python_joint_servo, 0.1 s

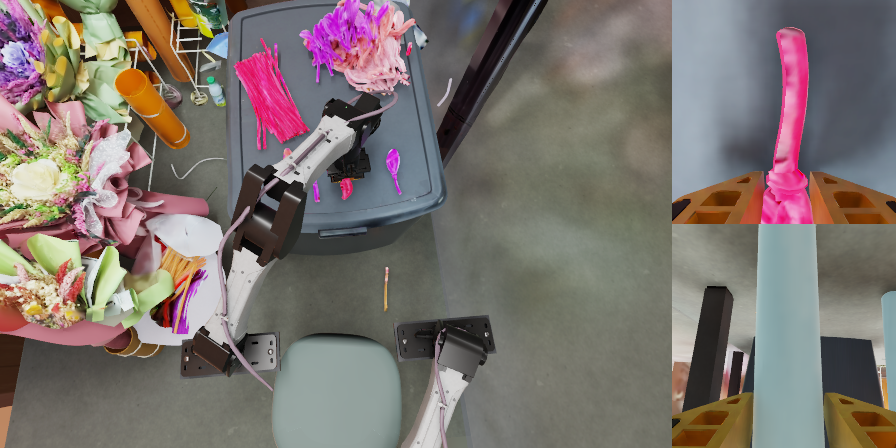R joints 154 197 139 -80 15 -17, -235 -70 -288, 75 -9 -65, 6 100 -6, 35. L joints -36 142 122 -69 -1 -40, 395 -50 16, 3 1 -100, 7 -100 -1, 22. Camera 2 -2 822, 32 -2 -95, -8 -100 -1
right.servo_j([2.685, 3.435, 2.428, -1.401, 0.259, -0.302])
right.gripper.move(0.035)
left.servo_j([-0.628, 2.485, 2.137, -1.208, -0.020, -0.691])
left.gripper.move(0.022)

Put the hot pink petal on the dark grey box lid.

right.gripper.move(0.000)
left.gripper.move(0.059)
